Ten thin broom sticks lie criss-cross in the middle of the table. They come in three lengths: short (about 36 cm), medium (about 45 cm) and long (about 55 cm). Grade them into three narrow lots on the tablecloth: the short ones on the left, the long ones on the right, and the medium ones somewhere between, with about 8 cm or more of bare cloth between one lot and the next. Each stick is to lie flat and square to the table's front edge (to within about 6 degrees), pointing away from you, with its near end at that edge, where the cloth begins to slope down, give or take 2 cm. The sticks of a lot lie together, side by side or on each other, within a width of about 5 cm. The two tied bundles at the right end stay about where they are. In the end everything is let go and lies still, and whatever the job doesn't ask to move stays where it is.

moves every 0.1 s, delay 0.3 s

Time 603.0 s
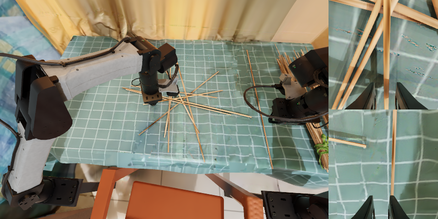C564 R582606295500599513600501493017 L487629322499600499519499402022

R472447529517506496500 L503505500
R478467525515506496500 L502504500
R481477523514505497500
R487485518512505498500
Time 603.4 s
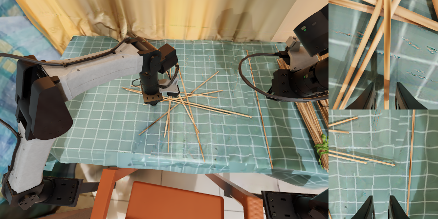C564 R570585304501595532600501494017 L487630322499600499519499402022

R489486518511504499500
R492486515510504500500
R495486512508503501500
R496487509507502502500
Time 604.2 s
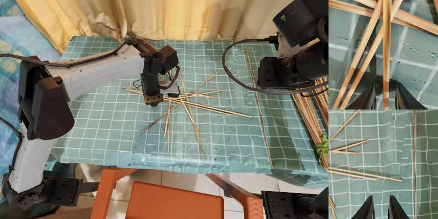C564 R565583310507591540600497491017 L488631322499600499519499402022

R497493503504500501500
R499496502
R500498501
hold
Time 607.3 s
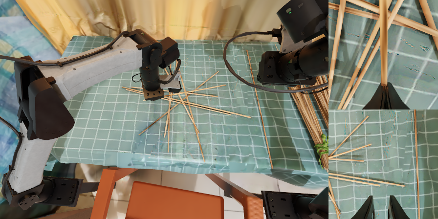C564 R564579312506589546599499490017 L489623323500600500519500402003

L499497499
L500497500
L501498500
L501497501
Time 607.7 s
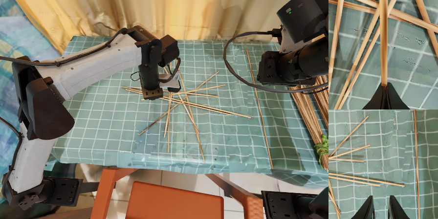C564 R564579312506589546599499490017 L488622322499600499519499402003

L501498501
L501498501
hold
hold
L499492499
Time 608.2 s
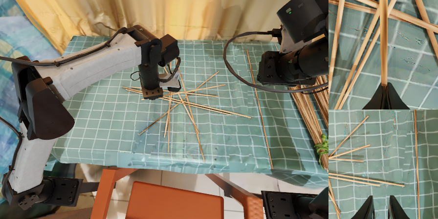C564 R564579312506589546599499490017 L488621322499600499519499402003

R500500500499500500505 L498485499500499499497
R500505500498496500500 L489477496500495499497
R500509500497493500500 L480472493500491499497
R501521499494483500500 L464475486501485500497
R499528499492474501500 L452481483501479500497
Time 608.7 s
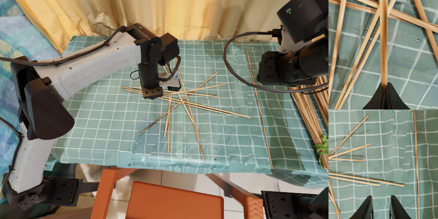C564 R564579311506589546599499490020 L488620322499600499519499402003

R500532500490467501500 L438491481501472499497
R496531501491462502500 L434496483503466497497
R493531501491459501500 L430499482504463496497
R493536501490458500500 L431499482506461496497
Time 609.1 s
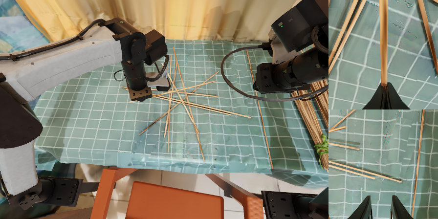C564 R566588309502593537600496505022 L476613315497600497531498405003

R493540501489457498500 L431499482506461496497
R495543500489457497500 L430500481506461497497
R496542498490457496500 L428506479505461497497
R498541498491457495500 L427511477504461498497
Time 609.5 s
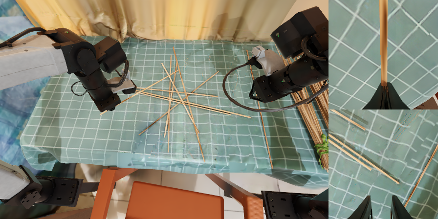C564 R567598308493597524592497540022 L450612306497600496562499422003

R499540498492458494500 L428524477503463498497
R500540498492460493500 L431534478502465499497
R501536498494464494500 L443540482502471499497
R502532499495469494500 L455540488503477499497
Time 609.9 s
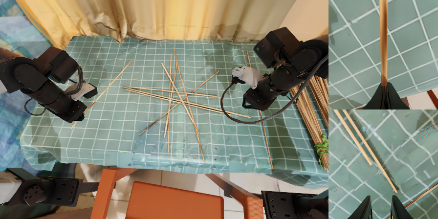C564 R567612307493599509568498573022 L424613298500600500588500453003

R502523499497476495500 L472533497504486499497
R501517500498482496500 L483528502505492499497
R500511499498488498500 L493519506505498500497
R500508499498493499500 L498516505504500500497
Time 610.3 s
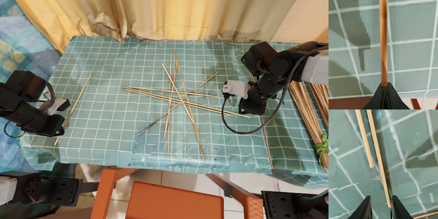C564 R567622307498600501541500591022 L404624289500600497599500485003

R500507499498496500500 L499511504
R500506498498498500500 L499509501
R500506497497498500500 L499508500
R501506497497499500500 L499507498
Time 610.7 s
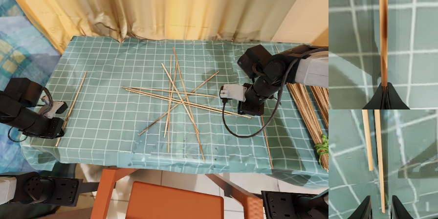C564 R567624307501600502531498595022 L401629290500600502599500489003

R500505497 L499507497
R500503498 L499507497
R500501498 L500506497
L500504499
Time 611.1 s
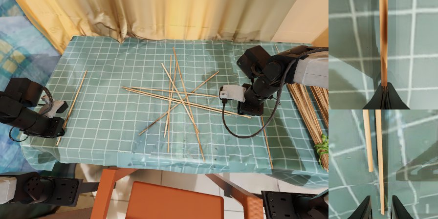C564 R567625307501600501530499596022 L401629291500600503599500489003

hold
hold
hold
hold
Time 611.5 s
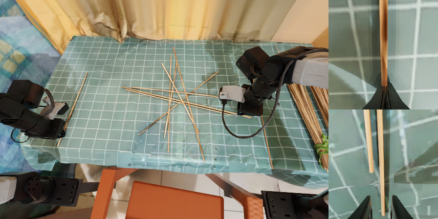C564 R567625307501600500529499596022 L401631290500600502599500489003

hold
hold
hold
hold
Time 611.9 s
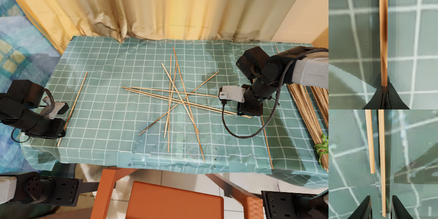C564 R567625307500600500529500596022 L401631291500600502599500489003

hold
R502503501 L500500500500500500515
R504506502 L500500500500500500515
R505511503 L500497500500500500512
R505515505 L500494500
R502516506 L501477501
R500514507 L501461501
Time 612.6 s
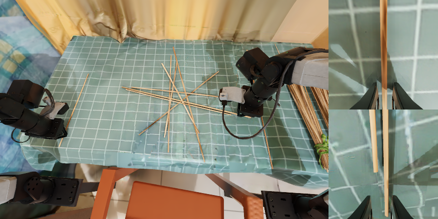C564 R568626306501600498529502596022 L401631291500600502599500489017

R498510508503499501500 L513440509504500499500
R498508508504499501500 L524429513506500499500
R498506508503499501500 L542426517508499499500
R498505507503500501500 L552427519509497499500
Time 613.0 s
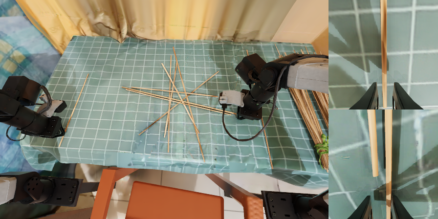C564 R569631305502600496529503596022 L401625292500600503599500489017

R498504507 L557429522510495498500
R498504507 L556431526510492499500
R498504507 L555441529511491500500
R498504507 L554449530512491500500
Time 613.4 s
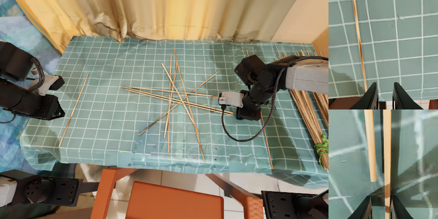C564 R569632305501600497529503596022 L416601301504599516598499483017

R498504507 L552466530513491500500
R498504507 L550477532514492500500
R498504507 L544487530514493500500
R498504507 L540490531515493499500
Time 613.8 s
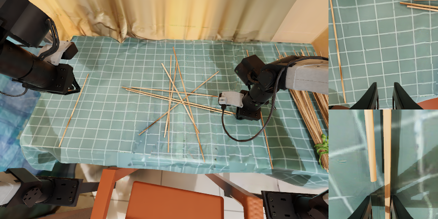C564 R569632305501600497529503596022 L437583311506596528599499483017

R498504507 L529489526514494498500
R498504507 L522487522512495497500
R499504506 L513487516510496497500
R499504505 L508487512508496497500
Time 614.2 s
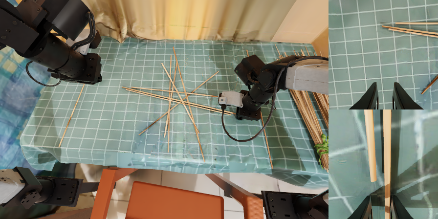C564 R569632305501600497529503596022 L452582318503593536599502486017

R499504505 L506488508506497498500
R499504505 L505489507505498498500
R499504505 L505490506505498498500
R499504505 L505491505505499499500
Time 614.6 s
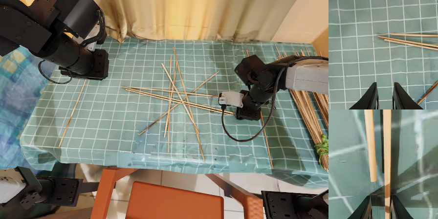C564 R569632305501600497529503596022 L454581321503591541599502488017

R499504505 L505492505504499499500
R499504505 L503494504503499499500
R499504505 L501497503
R499504505
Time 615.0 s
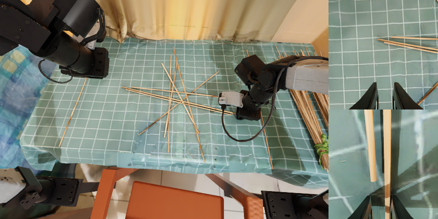C564 R569632305501600497529503596022 L455580322503590543599501489017

R499504505
R499504505
R499504505
R499504505502500500478
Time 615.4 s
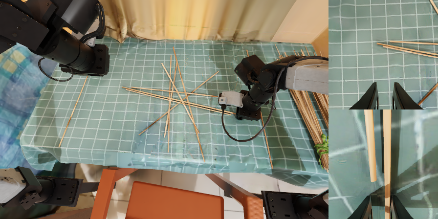C564 R569632305501600497529503596022 L456578323504589546600501490017

R499504505502500500478
R499504503501500500493
R500503501
R500504501
R500503500
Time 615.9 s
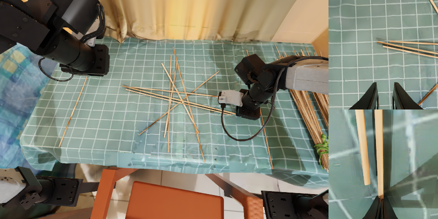C564 R569632307501600499529501596003 L456578323504589546600501490017

R500503499
R500503500
R501498500
R501493500
R500481500
R500469501
R500465501
R500463502
R500469500
R500473500
R500476501503500501497
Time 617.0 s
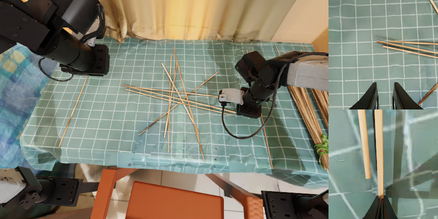C564 R569629307501600498529502596003 L456578323504589546600501490017

R499476503504500501497
R499476504504500501497
R499476504504500502497
R499480504504500501497
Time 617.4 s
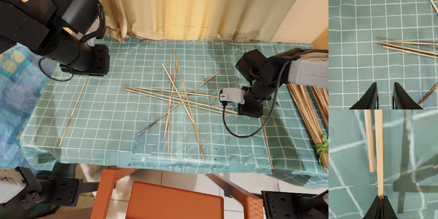C564 R569628306502600496529504596003 L456578323504589546600501490017

R500488502
R500497499
R501502499
R501502500
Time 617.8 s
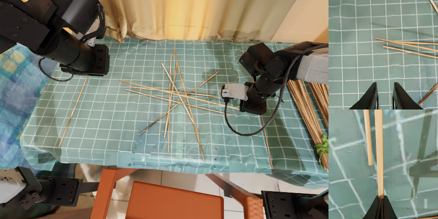C564 R569622307501600500529500596003 L456578323504589546600501490017

R501502501
R500502501
R500502501
R500502501
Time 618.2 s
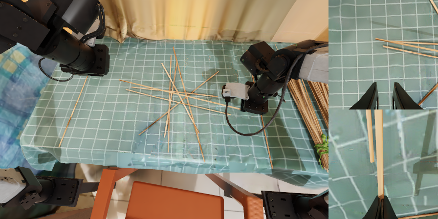C564 R569621307501600499529500596003 L456578323504589545600501490017

R501502501
R500502501
R500502501
R500495501
R501488500
R502475496500505500497 L503504501499497500500
R505466490499509500497 L505509501497493500500
R508468481499516500497 L511519503494483500500
R511472475500522500497 L517525505492474499500
R514482468499529500497 L520529506491467498500
R518493461498535500497 L517531506490462498500
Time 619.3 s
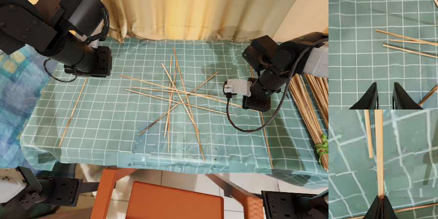C564 R569616307501600500533500594003 L457582323501590543600501494017

R520499458497540500497 L515531504490460497500
R520500459498542500497 L515530503490459496500
R518498462499544500497 L516531499489459494500
R518499462499544500497 L518532498489459493500
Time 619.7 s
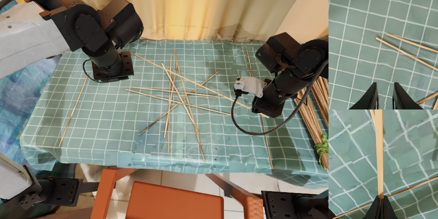C564 R573610299501600500556499583003 L465594327492595532598501522017

R518506462499545500497 L518534497488458492500
R518513461499545500497 L518534498488458492500
R517526462499544500497 L518534497489459491500
R516535467500542500497 L518533498490460491500
